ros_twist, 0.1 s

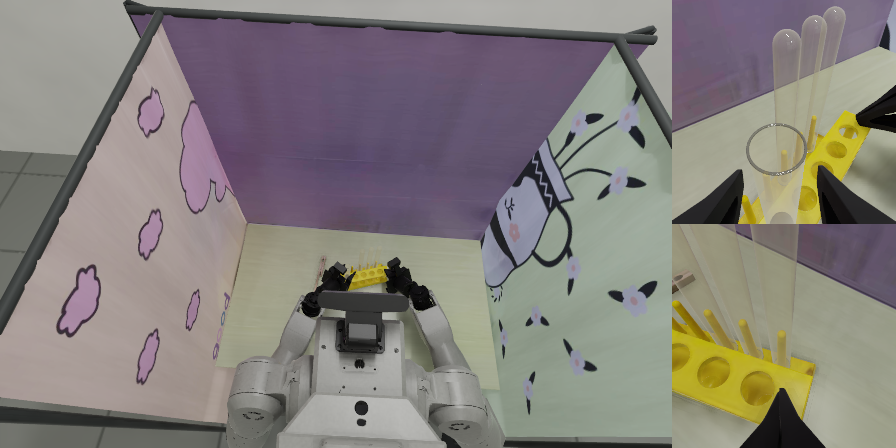R 477 -134 104, 68 47 -57, 57 -82 0, 0. L 454 14 159, 75 -57 -34, -61 -79 1, 45. Camera -85 48 1453, 49 1 -87, 4 -100 1

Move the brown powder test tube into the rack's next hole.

right_twist: {linear: {x: -0.004, y: 0.000, z: 0.000}, angular: {x: 0.00, y: 0.00, z: 0.00}}
right_gripper: {position: 0.000}
left_twist: {linear: {x: 0.000, y: 0.000, z: 0.000}, angular: {x: 0.04, y: 0.02, z: 0.01}}
left_gripper: {position: 0.028}
